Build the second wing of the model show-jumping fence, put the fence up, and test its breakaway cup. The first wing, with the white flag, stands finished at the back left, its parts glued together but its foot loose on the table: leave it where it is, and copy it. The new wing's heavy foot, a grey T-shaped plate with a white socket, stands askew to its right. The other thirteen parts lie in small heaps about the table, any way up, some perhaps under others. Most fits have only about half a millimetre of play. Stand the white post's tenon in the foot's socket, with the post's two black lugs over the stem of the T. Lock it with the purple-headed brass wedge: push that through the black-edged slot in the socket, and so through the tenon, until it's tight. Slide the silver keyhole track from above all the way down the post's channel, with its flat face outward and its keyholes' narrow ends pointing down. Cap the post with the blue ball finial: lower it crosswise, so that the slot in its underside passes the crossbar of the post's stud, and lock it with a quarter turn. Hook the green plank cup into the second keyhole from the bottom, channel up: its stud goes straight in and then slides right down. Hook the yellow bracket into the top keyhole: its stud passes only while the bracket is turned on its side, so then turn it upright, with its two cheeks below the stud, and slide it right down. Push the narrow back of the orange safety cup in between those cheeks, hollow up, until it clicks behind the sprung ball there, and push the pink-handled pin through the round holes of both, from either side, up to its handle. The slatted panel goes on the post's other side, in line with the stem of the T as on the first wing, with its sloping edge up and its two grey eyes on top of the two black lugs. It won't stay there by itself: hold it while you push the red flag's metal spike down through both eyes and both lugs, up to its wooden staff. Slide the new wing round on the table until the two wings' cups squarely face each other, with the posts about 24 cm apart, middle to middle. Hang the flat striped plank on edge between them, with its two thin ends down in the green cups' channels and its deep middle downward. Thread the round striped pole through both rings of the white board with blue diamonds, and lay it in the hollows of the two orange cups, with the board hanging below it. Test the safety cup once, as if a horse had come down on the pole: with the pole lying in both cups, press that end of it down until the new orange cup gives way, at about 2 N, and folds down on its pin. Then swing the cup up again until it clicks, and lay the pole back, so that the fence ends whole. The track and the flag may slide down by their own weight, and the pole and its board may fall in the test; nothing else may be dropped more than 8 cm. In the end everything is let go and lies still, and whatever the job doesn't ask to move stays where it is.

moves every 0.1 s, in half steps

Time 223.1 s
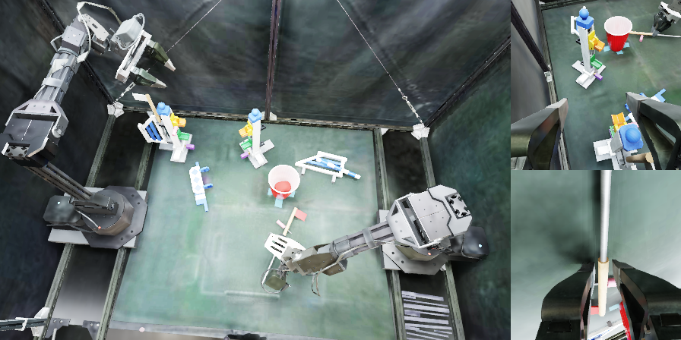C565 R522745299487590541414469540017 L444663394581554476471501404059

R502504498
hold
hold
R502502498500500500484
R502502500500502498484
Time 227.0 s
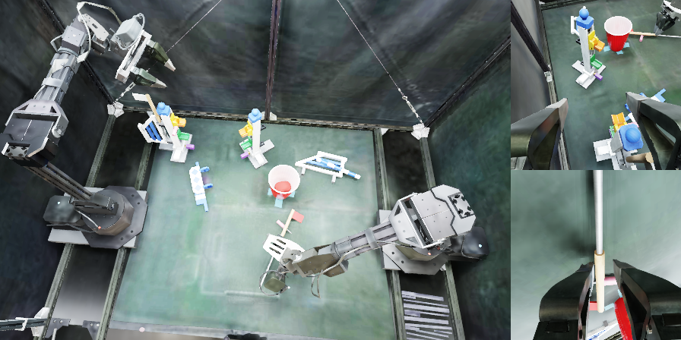C565 R520743298484590541414467539019 L444663394581554476471501404060

R517522511502502494500
R515518511502502494500
R511514507
R504508504
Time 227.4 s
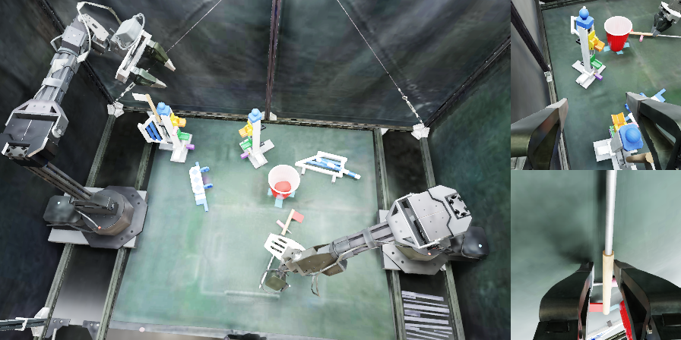C565 R522745299487590541414469540019 L444663394581554476471501404060

R502508502
R502508502
R500506502
R502508502
R502506500
R502506500
R502506502
R504506502
R502506500
R502506500
R504506500
R502504500500500500494
R502506502500500500494
R502504502
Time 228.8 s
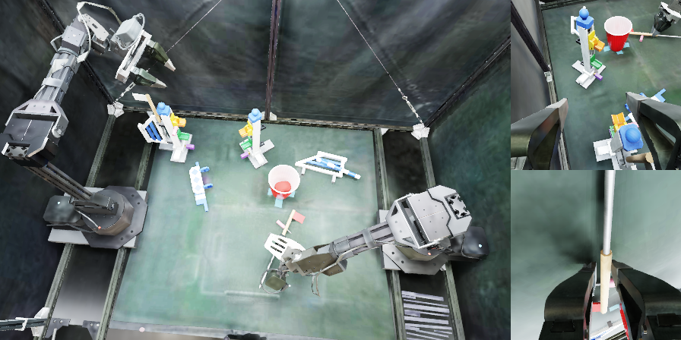C565 R522745299487590542414469540014 L444663394581554476471501404060

R502504500
R502504500
R502504500
R502504498500500500486
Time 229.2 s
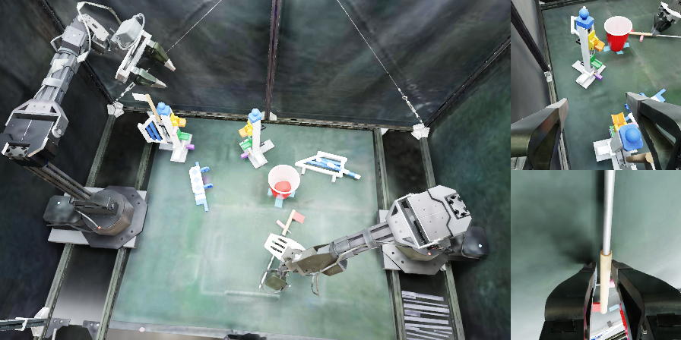C565 R522745299487590542414469540012 L444663394581554476471501404060

R504506500500500498486
R500502500500500500491
R502502500500500498491
R502502498500500498491
R502496498
R502488498
R502472496
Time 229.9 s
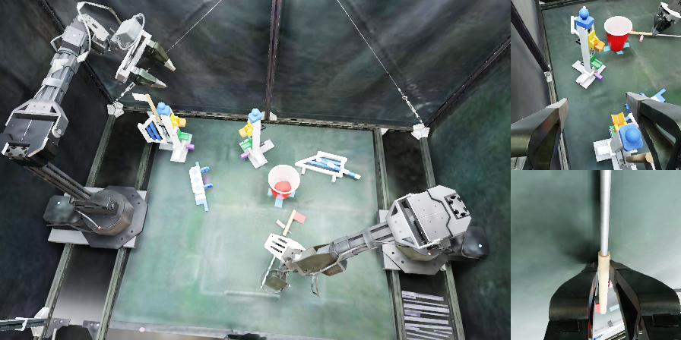C565 R523745299488590542414470540010 L444663394581554476471501404060

R500454494
R495438490
R487426489499498508491
R483438487497498508491
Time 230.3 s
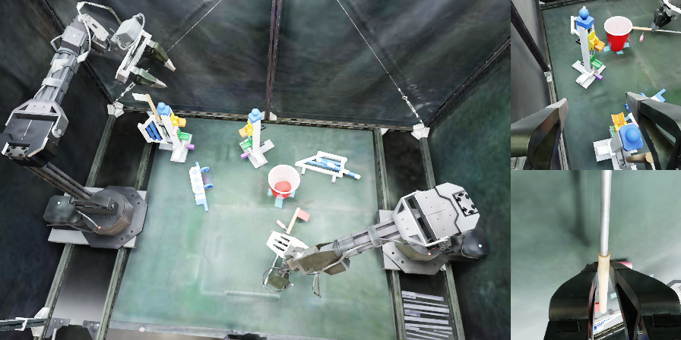C565 R525740300491590542413472541010 L444663394581554476471501404060

R483456489497498508491
R483470489499498508491
R485472489499498508491
R483472489499498508491
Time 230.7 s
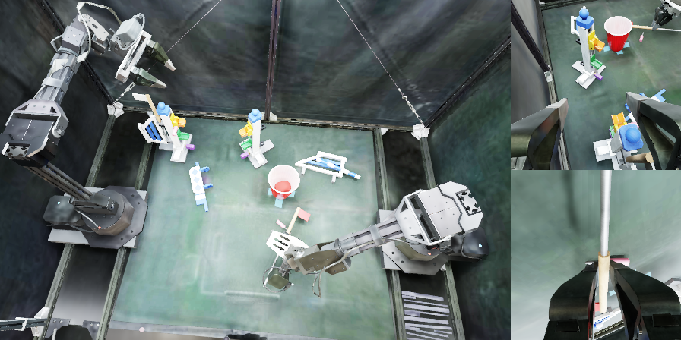C565 R525738300490590542413472541010 L444663394581554476471501404060

R483472489499498508491
R487478491498496506491
R491486493
R496494494
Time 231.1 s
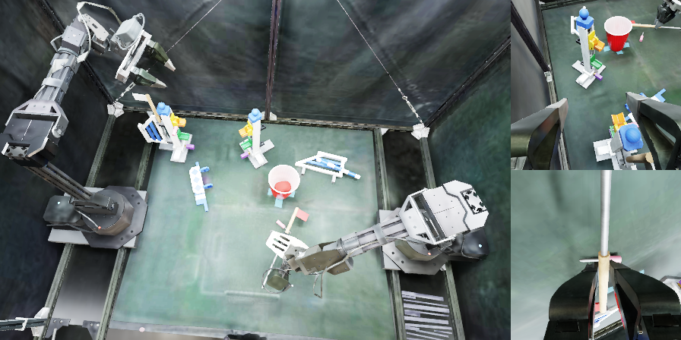C565 R523735299488590541414470541010 L444663394581554476471501404060

R496498498
hold
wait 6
R498472500
R498448500
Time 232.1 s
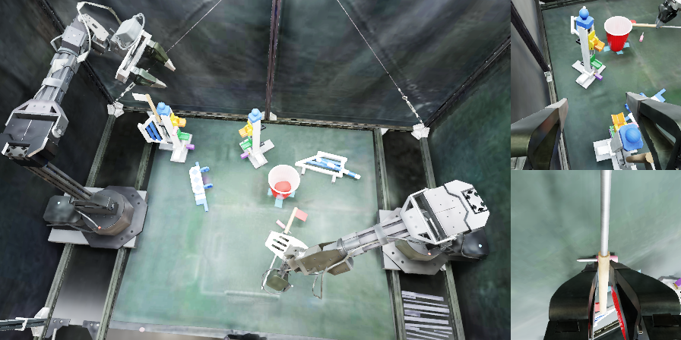C565 R522733299487590541414469540010 L444663394581554476471501404060

R484424505500490496491
R472414508499480492491
R461424515497472490491
R456440523497470490491
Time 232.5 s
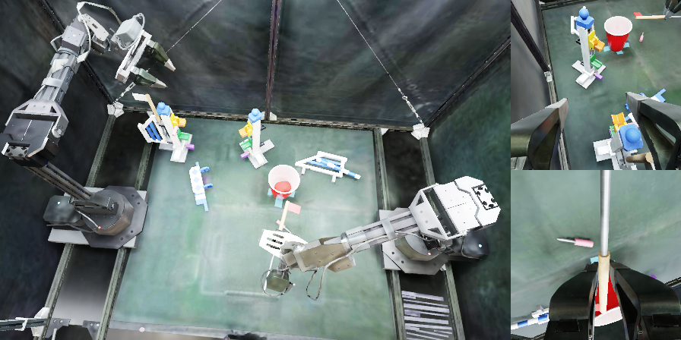C565 R517720298485591538407474524010 L444663394581554476471501404060

R452460529497468490491
R452472529497466488491
R450492526497466488491
R450510526497466486491
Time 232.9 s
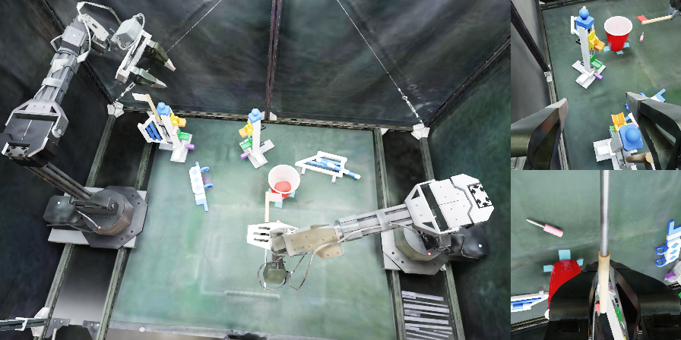C565 R507713302481593533402480501010 L444663394581554476471501404060

R450528526497466486491
R450538526497466486491
R450556526497464486491
R448566528497464486491
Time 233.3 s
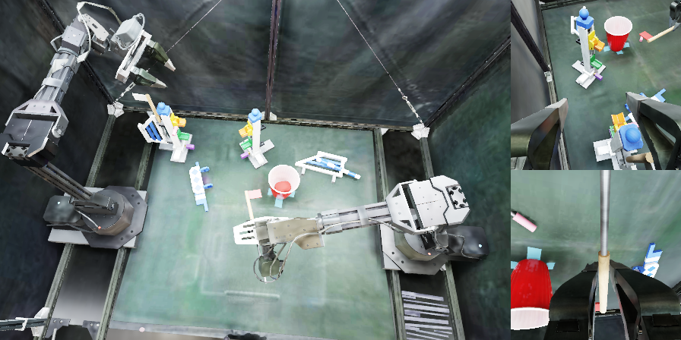C565 R498719304481594527404487476010 L444663394581554476471501404060

R456578525497470488491
R464584525497476490491
R471580520497482492491
R483574517500490494491
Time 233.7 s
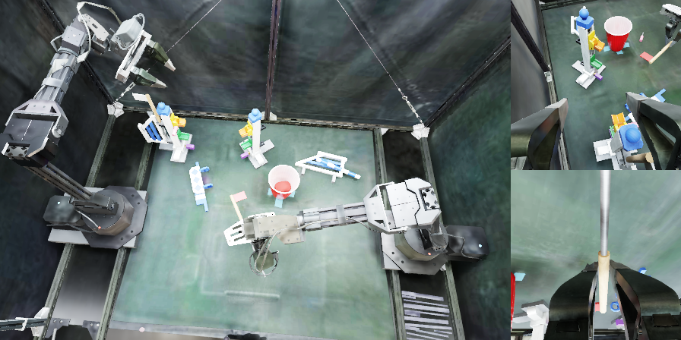C565 R492731307481595523408491461010 L444663394581554476471501404060

R495564512
R501556510
R507546512
R511544511498504494491
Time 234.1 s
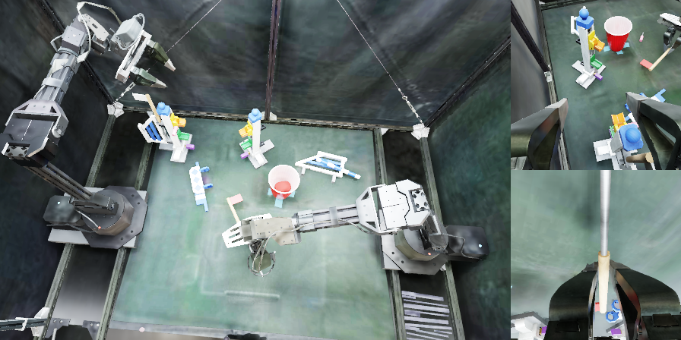C565 R490737307479595523410490459010 L444663394581554476471501404060

R513544513500504494491
R515544513500504494491
R515538513500504494491
R517538513500504494491
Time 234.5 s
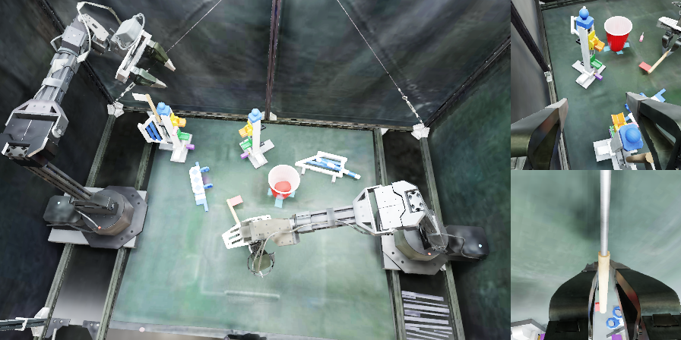C565 R490740307479595523410490458010 L444663394581554476471501404060

R515538513500504494491
R515534515500506494491
R517532513500504494491
R517528513500504494491
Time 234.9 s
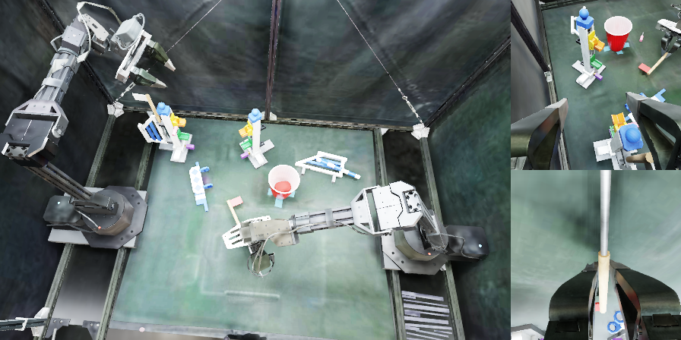C565 R490742307479595522410490459010 L444663394581554476471501404060

R515524513500504494491
R515524513500504494491
R515522513500504494491
R515520513500504494491
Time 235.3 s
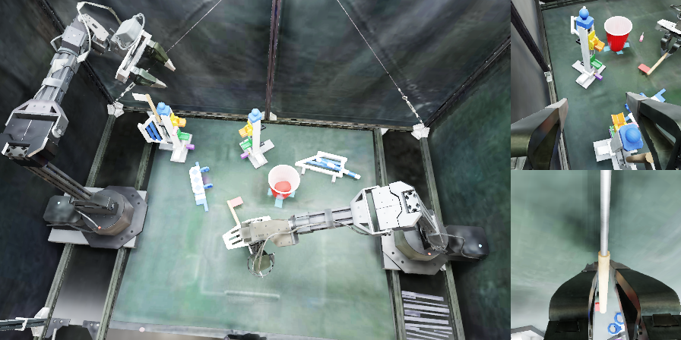C565 R490743307480595522409491459010 L444663394581554476471501404060

R515520513500504494491
R513516513500504496491
R511512507
R506506502
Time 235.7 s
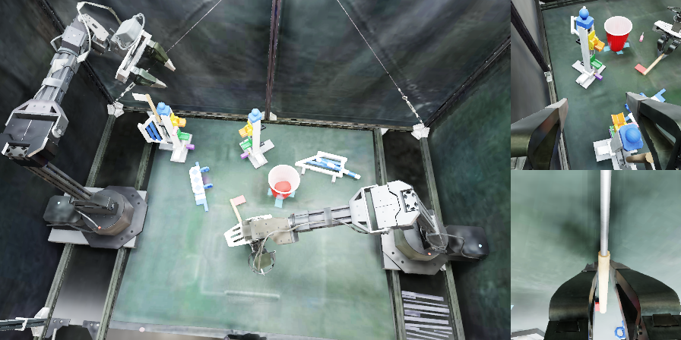C565 R492745309482596523409493460010 L444663394581554476471501404060

hold
hold
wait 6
R498500502500500500514
R500498500500500500514
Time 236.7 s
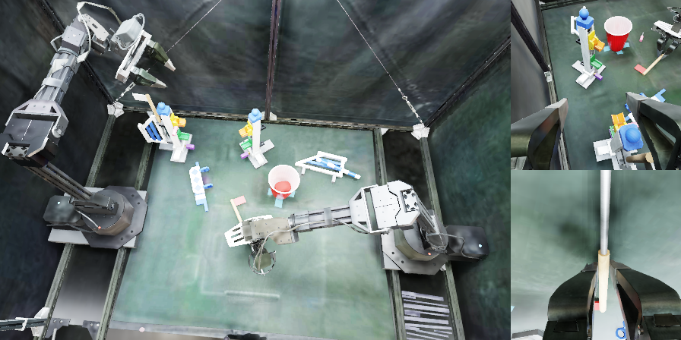C565 R492745309482596523408492460016 L444663394581554476471501404060

R500500500500500500511
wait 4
R500494500
R502488500
R504480498
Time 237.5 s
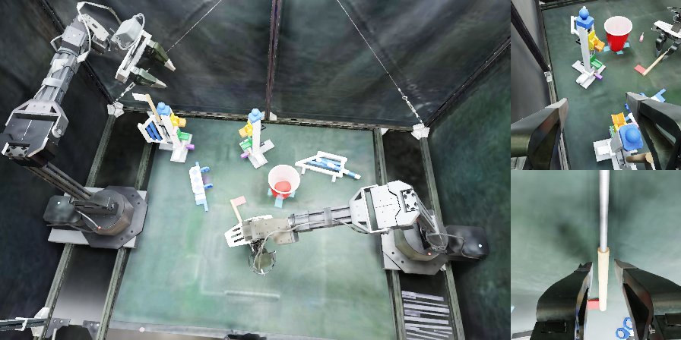C565 R492745309483596523408493461022 L444663394581554476471501404060

R502470494
R501460492
R499452488
R499450486
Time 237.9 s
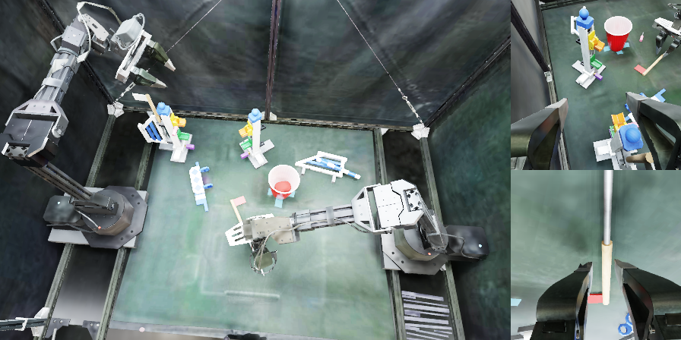C565 R493742309484596523408494461022 L444663394581554476471501404060

R499452486
R501432488498506506500
R502412494497512508500
R496426496497510508500
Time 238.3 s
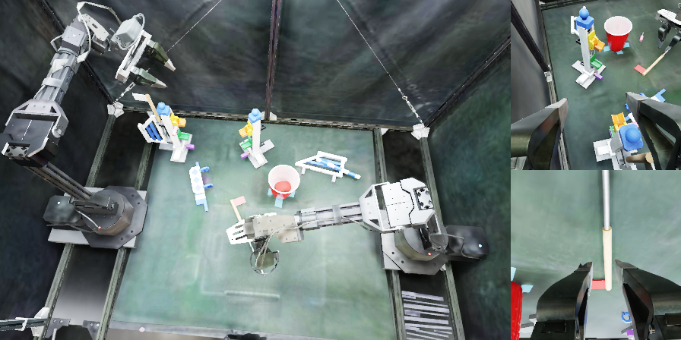C565 R495735308485596523406494465022 L444663394581554476471501404060

R491436509493518513539
R488440523491530517539
R488436535489540521526
R487436545489542521507
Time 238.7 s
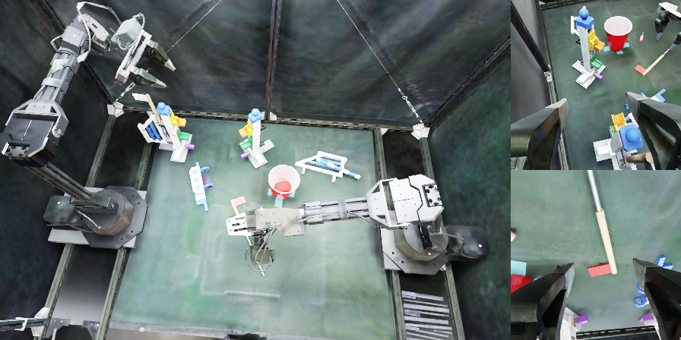C565 R495728311483596522402486483060 L444663394581554476471501404060

R489440547489542521500
R489442545489542521500
R489440547487544521500
R489442545488542523500
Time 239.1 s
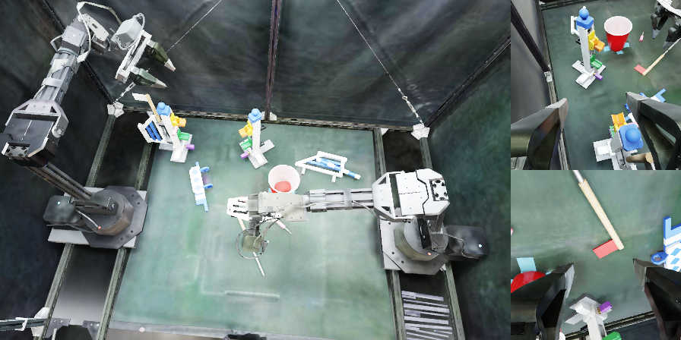C565 R495723319480596520403478510060 L444663394581554476471501404060

R493442547487542521500 L518490505508502493500
R493444547490542523500 L539476509515502489500
R495446542489538521500 L559460512523504482467
R495450538489536519500 L569450513527504478467
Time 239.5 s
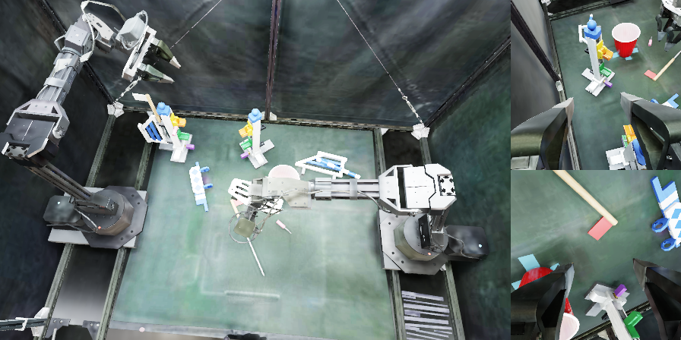C565 R495717326477595520411471535060 L450659396584550480471510405039

R496454532491528517500 L561450510525502478479
R494456532493528517500 L563450506522502476500
R494454530493528517500 L566448501522504476500
R496454532493528517500 L570444497522506474500
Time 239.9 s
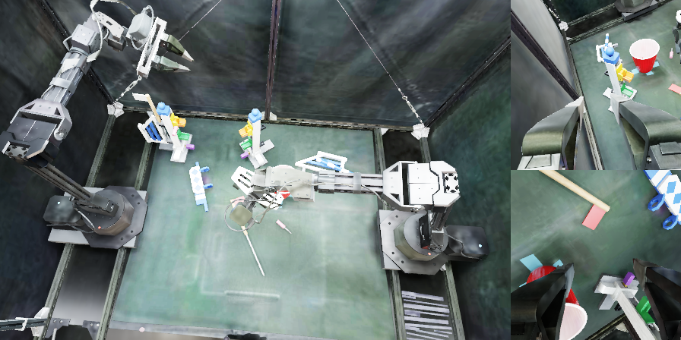C565 R496715330475595520420468551060 L461652397590541484472526408027

R496454532493528517500 L572442493520506475500
R494452534493528519500 L572444491518506473500
R494452532491528519500 L573444489516506473500
R494458525495520514500 L552462492511504481500
